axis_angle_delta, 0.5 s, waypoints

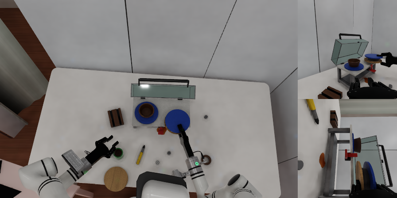R 379 -116 137, 95 31 0, 0 1 100, 33. L 318 179 151, 69 -70 -18, -71 -71 0, 29. Camera 35 32 1284, 39 -1 -92, 0 -100 1

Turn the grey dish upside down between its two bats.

right position: -0.2 0.2 -0.2; rotation: 0.81 0.45 0.37 0.3; gripper: 3.1
left position: 0.0 0.0 0.0; rotation: 0.62 -0.59 0.52 0.1; gripper: 3.0
